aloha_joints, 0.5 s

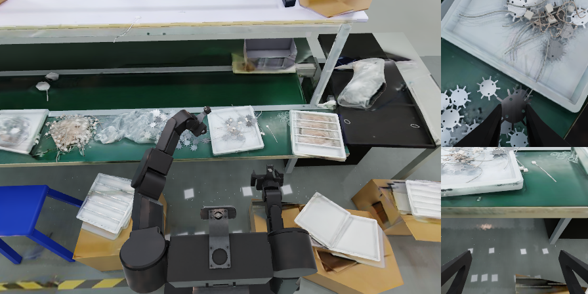R joints 3 6 -1 -113 -6 -1 44, 436 -228 7, 92 1 -40, 1 -100 -1, 99. L joints 63 -10 -38 50 47 -33 -75, 637 58 82, 29 -41 -86, -81 -58 0, 26. Camera -147 1 1083, 56 -2 -83, -4 -100 0
[1.094, -0.179, -0.657, 0.875, 0.814, -0.569, -1.303, 0.26, 0.047, 0.104, -0.012, -1.972, -0.113, -0.024, 0.759, 0.99]

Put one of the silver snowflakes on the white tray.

[1.026, -0.086, -0.742, 1.043, 0.774, -0.300, -1.322, 0.20, 0.047, 0.104, -0.012, -1.972, -0.113, -0.024, 0.759, 0.99]
